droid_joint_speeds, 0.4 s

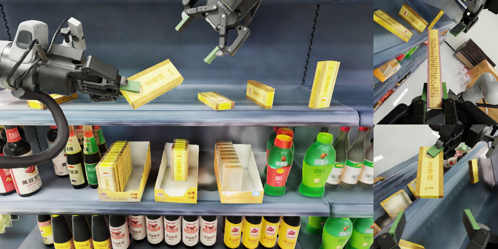R joints 1 -17 23 -116 49 116 -146, 446 21 494, 7 68 -73, 39 66 65, 86. L joints -54 -55 47 -158 -52 140 62, 384 143 412, 19 -95 -24, -69 -30 66, 18. Camera -74 27 520, 93 1 -37, 1 -100 0

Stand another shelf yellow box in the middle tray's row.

[0.00, -0.01, -0.01, -0.01, 0.01, 0.00, -0.01, 0.00, 0.01, 0.00, -0.01, 0.00, -0.02, 0.00, 0.02, 0.98]
